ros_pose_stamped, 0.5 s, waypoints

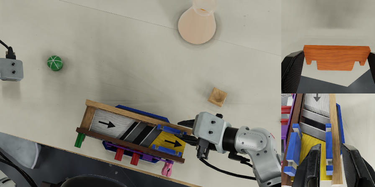R 239 -103 145, 7 86 -51, 100 -8 0, 21. L 266 377 49, -11 15 -98, -92 -39 5, 67. Camera 102 -44 918, 25 6 -97, 22 -98 0
right_pose: {position: {x: 0.2395, y: -0.1034, z: 0.1445}, orientation: {x: -0.640, y: -0.589, z: -0.363, w: 0.335}}
right_gripper: {position: 0.0213}
left_pose: {position: {x: 0.2659, y: 0.3771, z: 0.0495}, orientation: {x: -0.827, y: 0.553, z: 0.090, w: 0.032}}
left_gripper: {position: 0.0668}

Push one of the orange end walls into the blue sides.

right_pose: {position: {x: 0.2397, y: -0.1033, z: 0.1446}, orientation: {x: -0.639, y: -0.589, z: -0.364, w: 0.335}}
left_pose: {position: {x: 0.2498, y: 0.2209, z: 0.1422}, orientation: {x: -0.775, y: 0.603, z: -0.106, w: -0.155}}
left_gripper: {position: 0.0263}
